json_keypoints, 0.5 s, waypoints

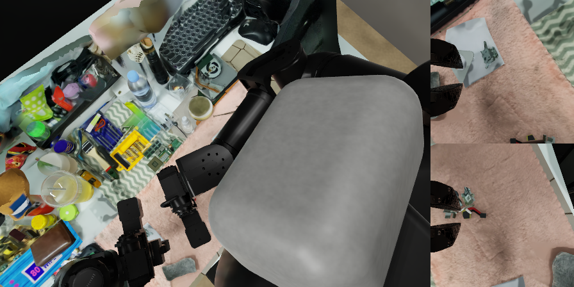R 225 95 53, 1 0 -100, 30 96 0, 19. L 173 254 56, 1 0 -100, -46 -89 -1, 23. Camera 141 62 886, 16 -15 -97, -67 -74 0
{"right": {"points": [224.4, 95.0, 172.8, 219.4, 76.1, 52.8, 230.8, 113.1, 52.8]}, "left": {"points": [171.5, 253.7, 175.9, 162.6, 235.0, 55.7, 182.4, 273.2, 56.0]}}

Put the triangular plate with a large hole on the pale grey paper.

{"right": {"points": [195.5, 102.2, 140.6, 190.1, 83.7, 20.6, 201.2, 120.4, 20.6]}, "left": {"points": [170.3, 253.0, 136.3, 165.8, 244.5, 16.3, 174.9, 262.3, 16.3]}}
